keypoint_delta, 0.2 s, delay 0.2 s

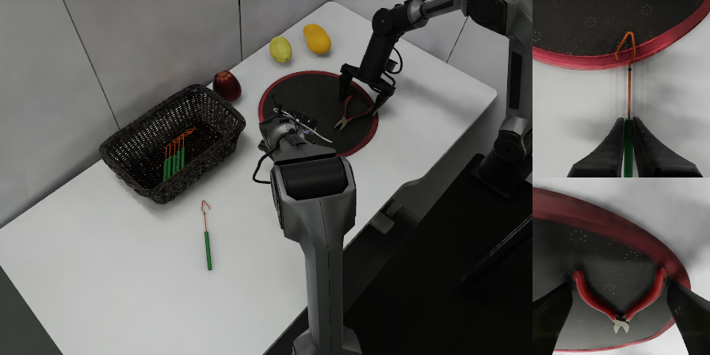R 241 819 765, -20 94 -28, 79 -1 -61, 87. L 65 805 554, 18 94 28, 85 -1 -52, 7. Camera 839, 1 84 55, 100 -1 0

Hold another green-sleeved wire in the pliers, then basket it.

R500500500496500503504500497 L539510544503500495517500492
